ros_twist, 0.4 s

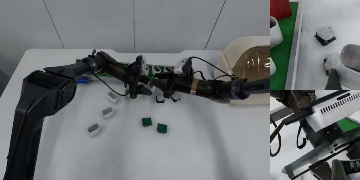R 400 -49 168, 43 87 -24, 83 -49 -26, 38. L 413 -28 94, -9 -81 -58, -100 8 4, 47. Camera -13 33 677, 58 0 -82, -1 -100 0

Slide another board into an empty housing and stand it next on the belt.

right_twist: {linear: {x: 0.009, y: -0.001, z: -0.012}, angular: {x: 0.00, y: 0.00, z: 0.00}}
right_gripper: {position: 0.000}
left_twist: {linear: {x: 0.000, y: 0.000, z: 0.000}, angular: {x: 0.00, y: 0.00, z: 0.00}}
left_gripper: {position: 0.002}
